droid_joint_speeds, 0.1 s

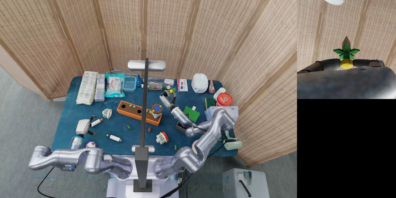R joints 56 -57 7 -121 -61 64 -136, 482 -176 336, 87 -46 -15, 42 87 -25, 21, tips -11 101 115, -23 127 134, -28 82 85, -45 82 78, -63 85 73. L joints -2 -61 2 -107 90 85 4, 287 335 177, 35 -60 -72, 93 12 36, 103, tips 0 66 143, 9 159 147, 16 84 79, 34 89 74, 51 88 66. Camera -188 -7 1331, 52 -1 -85, 2 -100 3

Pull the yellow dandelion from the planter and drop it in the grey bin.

[-0.41, -0.03, -0.31, 0.03, -0.50, 0.36, -0.43, 1.00, 0.000, 0.000, 0.000, 0.000, 0.000, 0.000, 0.000, 0.000, 0.000, 0.000, 0.000, 0.000, 0.000, 0.000, 0.000, 0.00, 0.00, 0.00, 0.00, 0.00, 0.00, 0.00, 0.01, 0.000, 0.000, 0.000, 0.000, 0.000, 0.000, 0.000, 0.000, 0.000, 0.000, 0.000, 0.000, 0.000, 0.000, 0.000]
